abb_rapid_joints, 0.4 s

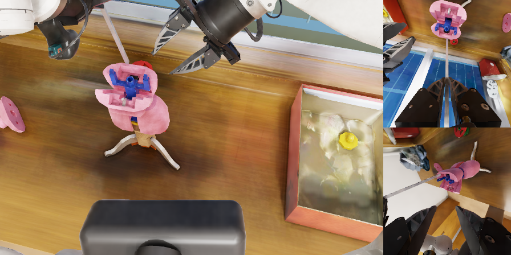R joints 28 -51 -18 -87 -131 37 -62, 389 26 392, -20 75 -63, -34 -65 -68, 45. L joints -55 -35 18 -117 6 -25 -70, 445 135 472, 70 -11 -70, 3 99 -13, 7. Camera 0 -25 854, 49 2 -87, 2 -100 -1
T_ROB_R: MoveAbsJ [27.8,-50.7,-18.5,-86.9,-131.0,37.3,-62.4], vmax, fine, tool0;
T_ROB_R: g_MoveTo 45.3;
T_ROB_L: MoveAbsJ [-54.7,-34.7,18.0,-117.4,5.5,-24.6,-70.4], vmax, fine, tool0;
T_ROB_L: g_MoveTo 6.6;

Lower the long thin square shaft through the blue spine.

T_ROB_R: g_MoveTo 46.0;
T_ROB_L: MoveAbsJ [-58.7,-36.0,20.4,-118.8,4.7,-26.6,-69.0], vmax, fine, tool0;
T_ROB_L: g_MoveTo 0.0;
